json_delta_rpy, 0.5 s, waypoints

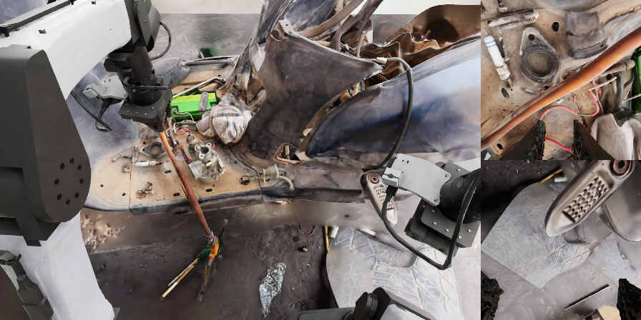R 161 -308 129, 16 -13 -98, 77 -61 20, 79. L 397 140 91, 2 -6 -100, 96 -26 4, 22. Camera 29 23 556, 50 -8 -86, -8 -100 4

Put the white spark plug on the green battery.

{"right": {"position": {"x": 0.0, "y": 0.1, "z": 0.0}}, "left": {"position": {"x": -50.8, "y": 22.3, "z": -22.2}, "rotation": {"roll": -1.8, "pitch": 3.7, "yaw": 14.0}, "grip": 0.22}}
